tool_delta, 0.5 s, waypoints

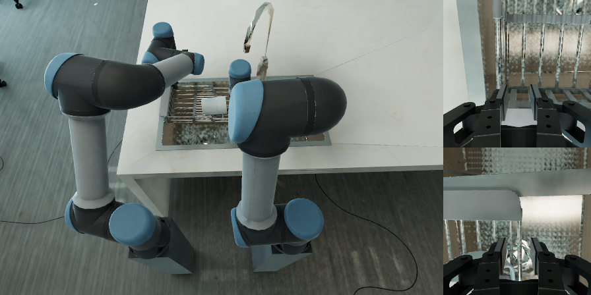R 51 947 708, 0 99 12, -2 12 -99, 26. L -235 945 875, 0 100 0, 3 0 -100, 24. Camera 989, -2 87 49, 100 2 0

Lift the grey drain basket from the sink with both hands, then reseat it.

R498503552 L498502513500500500501
